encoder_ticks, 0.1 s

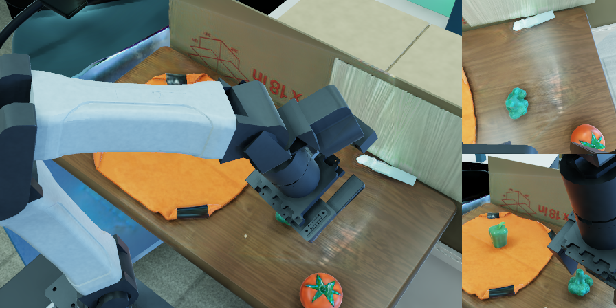R joints -34 75 56 -44 -11 -19, 239 -143 104, 48 -10 -87, -22 -98 -1, 74. Camera -154 -346 759, 50 40 -77, 62 -78 0
1656,2903,2687,1550,1925,1831,74

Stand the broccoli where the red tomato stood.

1763,2864,2621,1639,2007,1986,74
